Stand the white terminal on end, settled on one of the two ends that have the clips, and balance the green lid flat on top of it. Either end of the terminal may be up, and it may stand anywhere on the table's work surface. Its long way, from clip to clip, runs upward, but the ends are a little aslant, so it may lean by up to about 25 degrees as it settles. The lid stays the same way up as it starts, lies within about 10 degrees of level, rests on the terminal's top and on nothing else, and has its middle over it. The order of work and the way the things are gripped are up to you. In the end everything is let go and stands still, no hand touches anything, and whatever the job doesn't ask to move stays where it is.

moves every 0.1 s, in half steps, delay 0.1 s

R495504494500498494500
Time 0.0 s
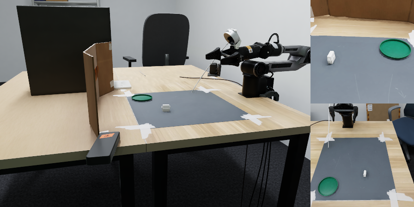C518 R559534491405512470469493595100

R493508489502496488500
R482516476501494477500
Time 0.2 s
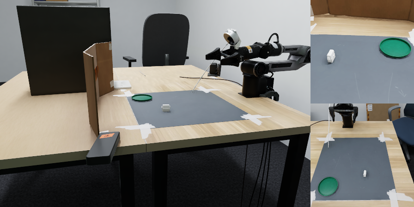C518 R559536490406516469468493595100

R474514467498490470500
R467516457493490467500
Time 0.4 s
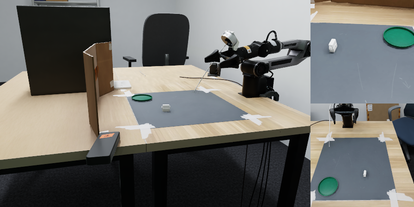C518 R557539488409525467465496594100

R462518451489490467500
R457522448486494469460
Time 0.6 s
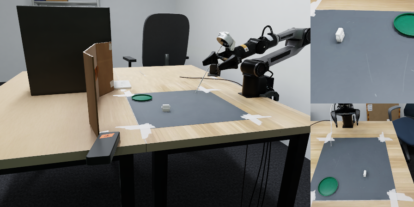C518 R555541484413534464462501592100

R454524445485496473460
R450526443484498476460
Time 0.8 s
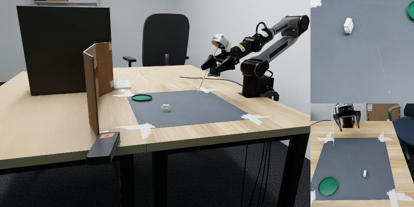C518 R552544480418542461461509592066

R446528442485502481480
R442528441488504486493
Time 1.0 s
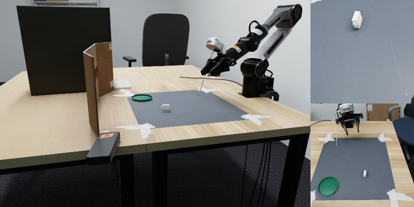C518 R548547475422546458462516591046

R440530442492508491500
R456518460494506498500
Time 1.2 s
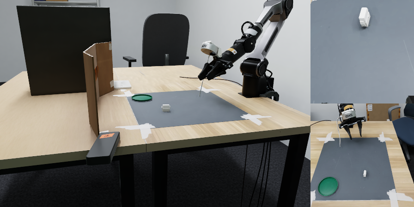C518 R544550470424549458464521591046

R453520463501510504500
R448528457505512506500
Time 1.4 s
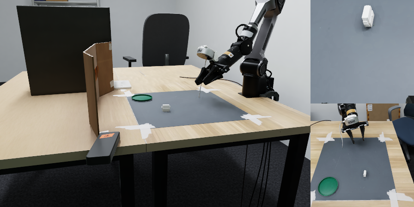C518 R541553467424551460466522591046

R456520466504512507500
R455522470509514511500
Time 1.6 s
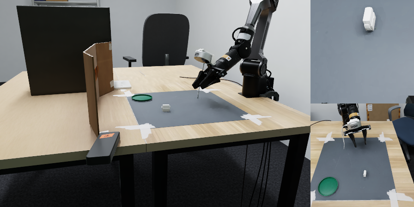C518 R538556463422551463469520593046

R455524470512514514500
R455524470514514515500
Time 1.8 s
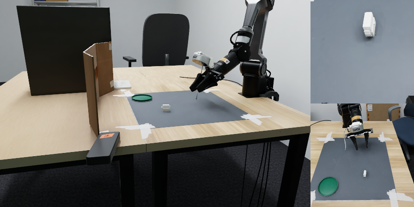C518 R535559461420550467472517595046

R459520477514516517500
R465518483514514515500
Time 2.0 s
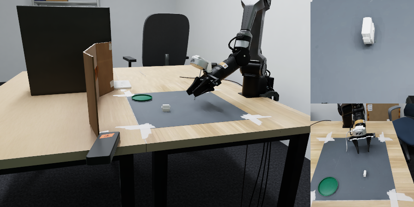C518 R531561459417549473476512596046

R472514490512514514500
R476512491511510512500
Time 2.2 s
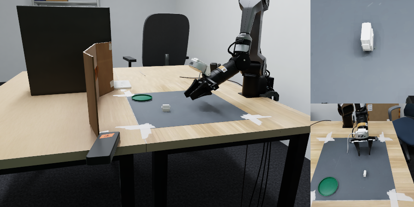C518 R529563458415547478479508597046

R479510492509508511500
R483506493508506509500
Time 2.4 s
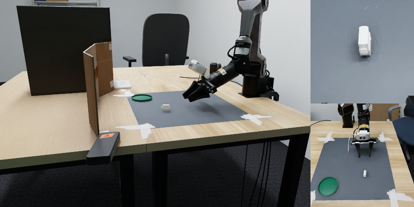C518 R527565457413545481481506598046

R485506494508506509500
R485508495510508509500
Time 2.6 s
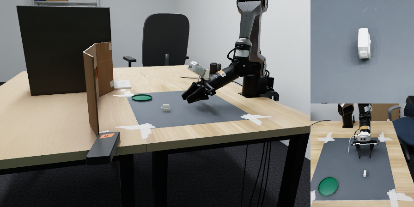C518 R527565457412544483483504598046

R483510495510508509500
R487506496508506507500
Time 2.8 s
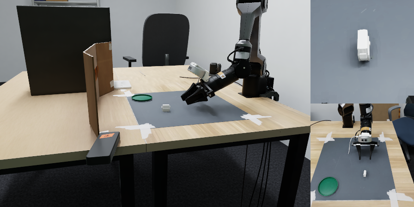C518 R526567456411543486485501599046

R490500497505502506500
R494498498
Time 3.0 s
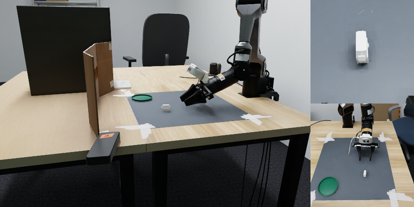C518 R525567456410543488486500599046

R496498499
R496498499
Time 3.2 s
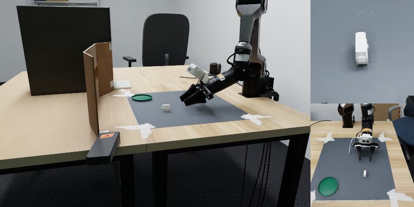C518 R525567456410542488486500599046

R496498499
R496500499
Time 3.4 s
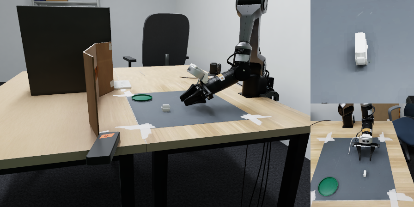C518 R525567456410542488487499599046

R497500497
hold
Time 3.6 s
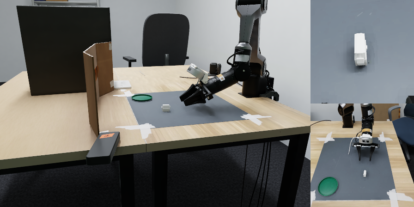C518 R524567456410542488487499599046

hold
hold
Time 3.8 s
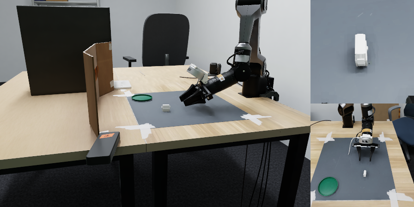C518 R524567456410541488486499599046

hold
hold
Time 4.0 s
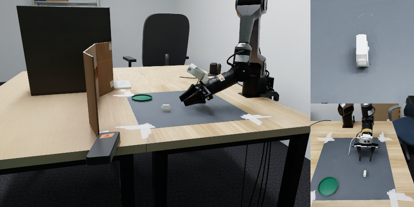C518 R524567456410541488486499599046

hold
R488502497500502500488
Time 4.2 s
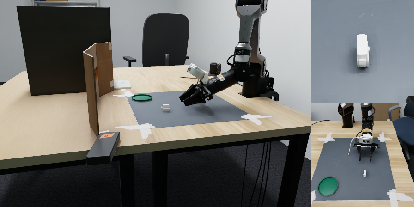C518 R524567456410541488486499599046

R475502493500502500488
R459508490500504500495
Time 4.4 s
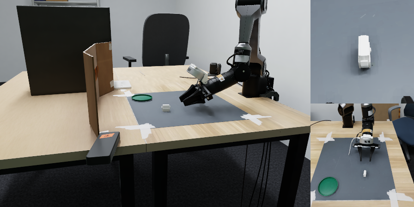C518 R523567455409541488486499599035

R452512492
R456516493
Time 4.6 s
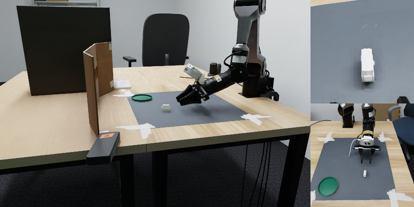C518 R518567454409539489488499599035

R468516495
R476516497
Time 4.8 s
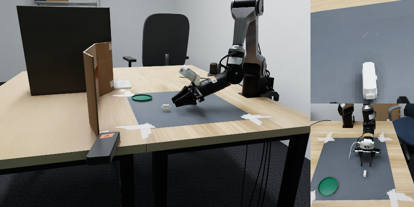C518 R515568453409539489488499599035

R480516498
R482516499
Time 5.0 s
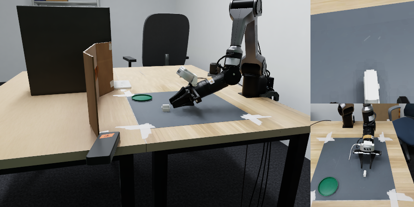C518 R513569453409540489488499599035

R484516499
R484514499
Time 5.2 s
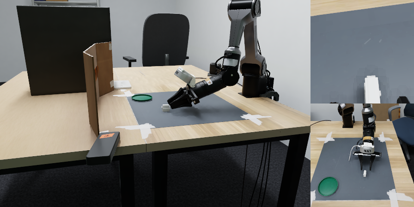C518 R512569453409540489488498599035

R487512500
R489512501
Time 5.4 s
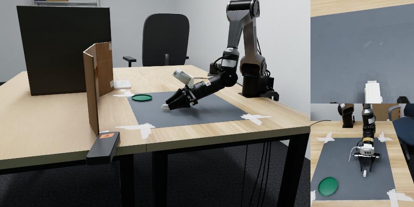C518 R510570452409540489488499599035

R489512501
R491512502
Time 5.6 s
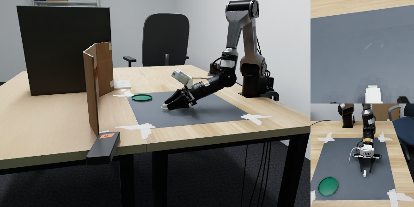C518 R509570452409540489488498599035

R496510501
R499508502
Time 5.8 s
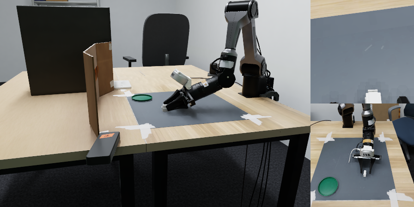C518 R509571452409540489487498599035

R501506502
R501506502
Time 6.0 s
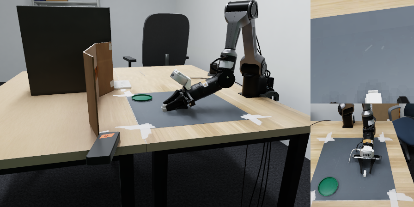C518 R509571452409540489487498599035

R501506502
R501504502
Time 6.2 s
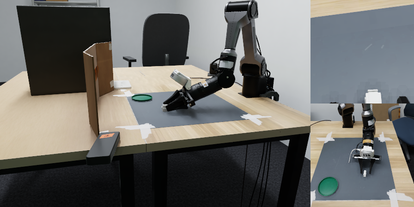C518 R509571452409541489488498599035

hold
hold
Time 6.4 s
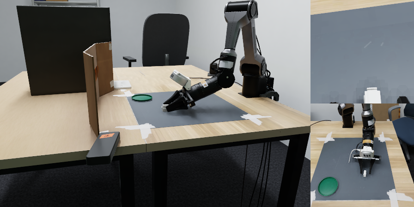C518 R509572452410541489488498599035

hold
hold
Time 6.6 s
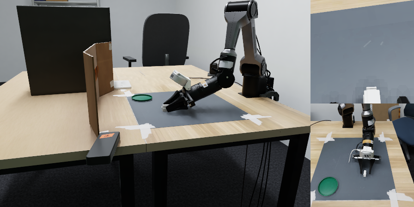C518 R509572453410542489488498599035

R500498500500502500472
R500498500500502500472
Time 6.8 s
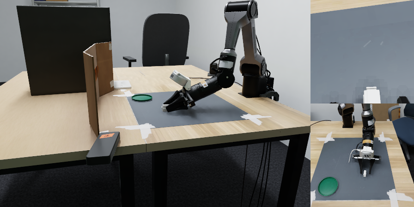C518 R509572453410542489488498599021

R500498500500502500486
hold
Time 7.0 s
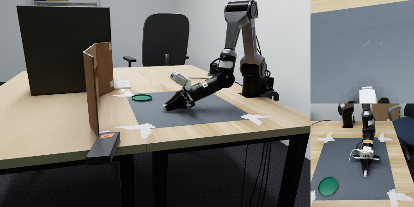C518 R509572453410542490488499599012

hold
hold
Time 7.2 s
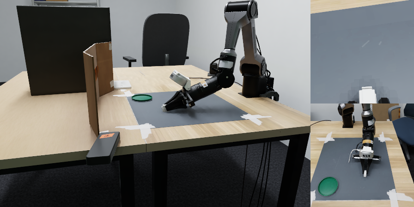C518 R509572453410542490489498599012

R500492500499498498490
R499484502497498495490
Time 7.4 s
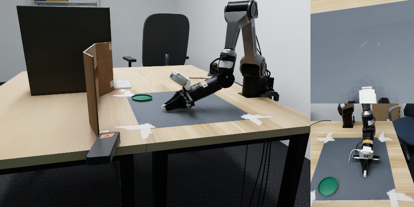C518 R509572453410542490489499599012

R505478510490494485490
R508476523485492475490
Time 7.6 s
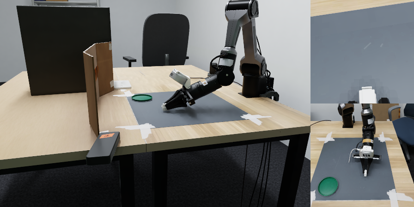C518 R509569453411544488488502599012

R517484542484492462490
R526492554484490456490
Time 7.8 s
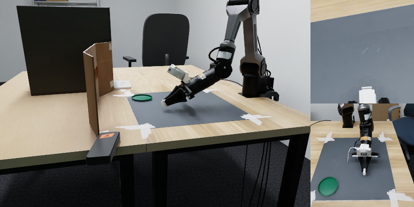C518 R509566455415551484486508599012

R535500565488492450490
R539506572491492447490
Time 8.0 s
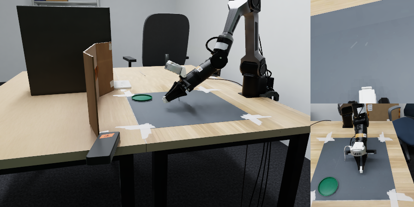C518 R511564461423560480486515598012

R542510577497494447490
R541512579499496446490
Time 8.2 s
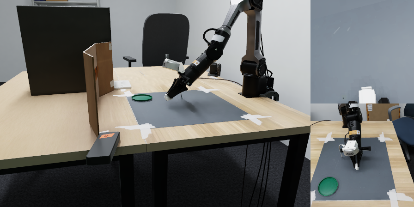C518 R514564467433571478487519597012

R538508576505496449490
R536506575509496450490
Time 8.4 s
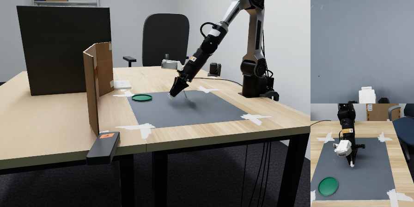C518 R517564473444579477489521597012

R534508575513498450490
R533510572515496450490
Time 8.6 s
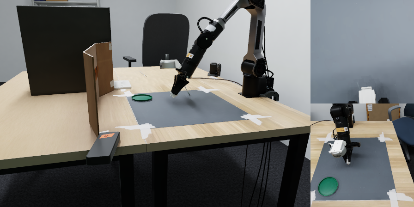C518 R519564479455587479492520598012

R533510566517496449490
R531516564519496449490
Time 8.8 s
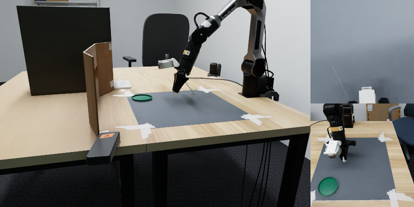C518 R521564484467592481492517598012

R530522559520498447490
R530524555521498450490
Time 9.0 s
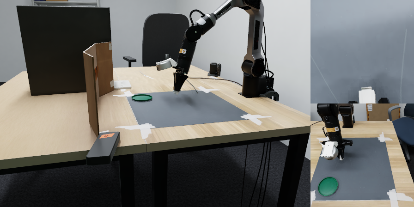C518 R522565489480597486492513599012

R524520538515498463490
R521518533517498465490
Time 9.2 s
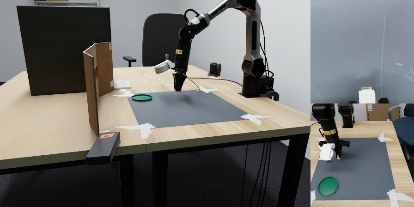C518 R524566492491599490492509599012

R518520530517496465490
R515518525515498469490
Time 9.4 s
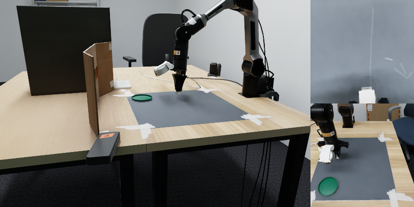C518 R524567494498600494491506599012

R515520519512498472490
R512522516511500478490
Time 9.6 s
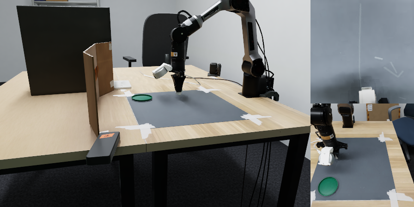C518 R525568495505600497490504599012

R511524514510498482490
R510520509508498486490
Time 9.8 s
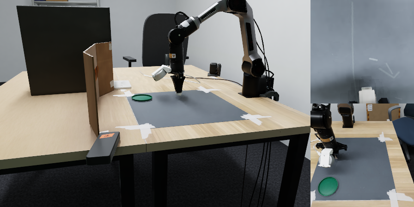C518 R525569496510600499490502599012

R508520507507500490490
R507520506504500493490
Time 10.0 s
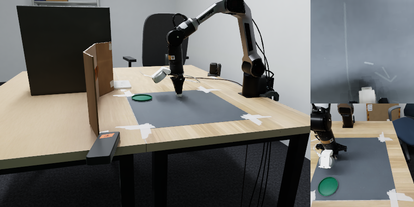C518 R525570496512599500490501599012

R507516506504502495490
R507514506504500495490
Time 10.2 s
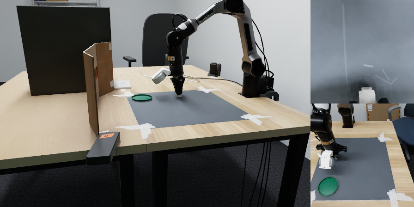C518 R525570496512599500490501599012

R507514504504500495490
R507514504
R507514504
R507514506
R507512506
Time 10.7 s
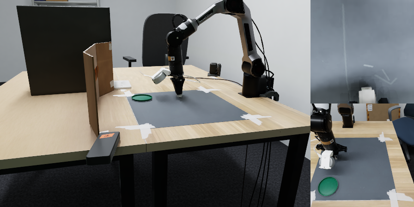C518 R525570496512599501490500599012

R507512504
R508512502
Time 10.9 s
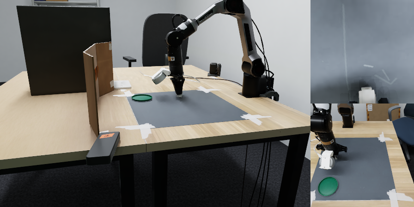C518 R525570496513599501489500599012

R508512502
R508510502
R508510502
R508510502
R508512502501500496522
R508512502501500496522
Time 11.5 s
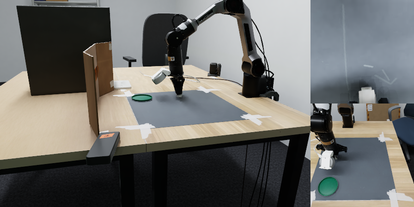C518 R525571496513599502489500599017

R508510502499500496515
R500494500
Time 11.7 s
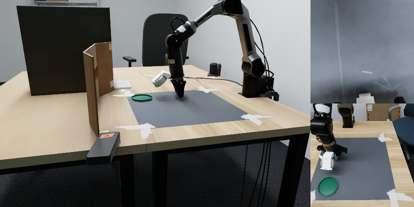C518 R527573497517599503489499599032

R494490498
R494490500
